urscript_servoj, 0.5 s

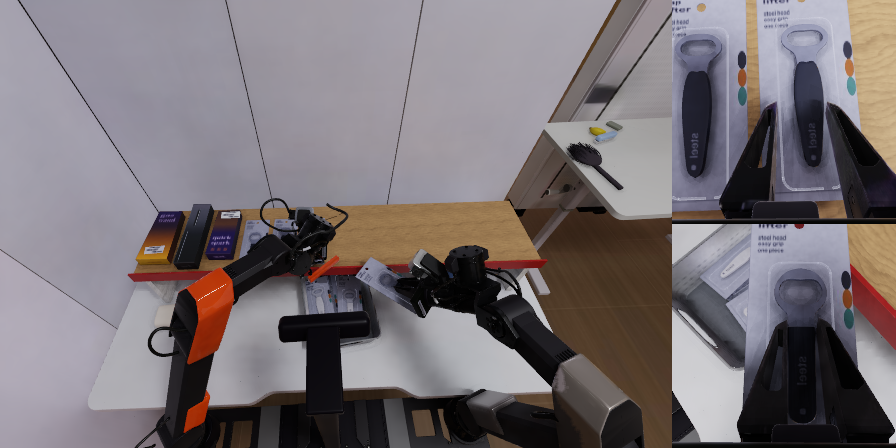R joints 19 69 -57 24 26 -19, 234 -169 206, 51 64 -57, 78 -63 -1, 18. L joints -49 116 -110 40 33 -30, 390 44 176, 74 -5 -68, -8 -100 -1, 31. Camera -106 -14 840, 64 -2 -77, -5 -100 -1
servoj([0.3377, 1.1985, -0.9907, 0.4166, 0.4519, -0.3302]) # right
rq_move(207) # right
servoj([-0.8530, 2.0285, -1.9141, 0.7042, 0.5795, -0.5172]) # left
rq_move(171) # left

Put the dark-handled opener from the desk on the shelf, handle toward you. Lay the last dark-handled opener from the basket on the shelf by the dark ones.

servoj([0.6844, 1.4246, -1.1837, 0.3253, -0.1007, 0.0450]) # right
rq_move(255) # right
servoj([-0.8926, 1.8732, -1.7905, 0.7208, 0.6112, -0.5373]) # left
rq_move(0) # left
